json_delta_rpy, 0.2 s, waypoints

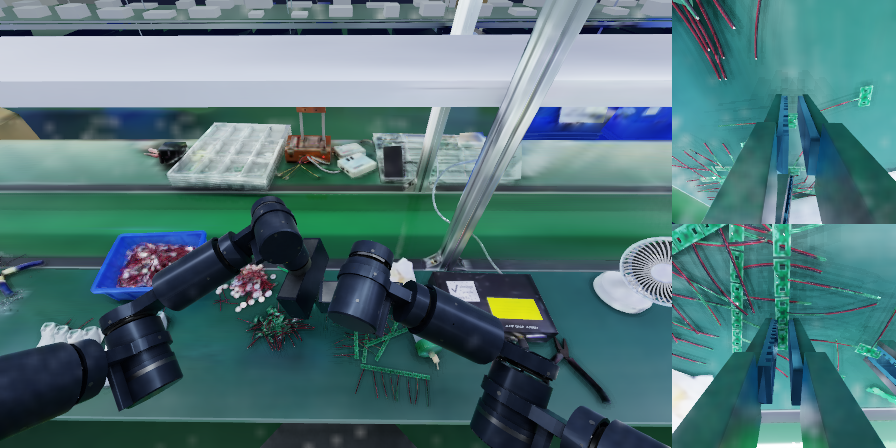R 440 -40 36, 18 2 -98, 1 100 2, 7. L 466 39 30, -7 -27 -96, 97 -24 -1, 7. Base. Head 0 46. Camera 151 2 652, 69 1 -72, 1 -100 -1

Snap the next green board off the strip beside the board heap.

{"right": {"position": {"x": -0.3, "y": -0.5, "z": -8.0}, "rotation": {"roll": -0.4, "pitch": -0.2, "yaw": -5.4}, "grip": 0.00}, "left": {"position": {"x": 3.2, "y": 5.7, "z": -7.7}, "rotation": {"roll": 0.2, "pitch": -0.2, "yaw": 0.2}, "grip": 0.00}}
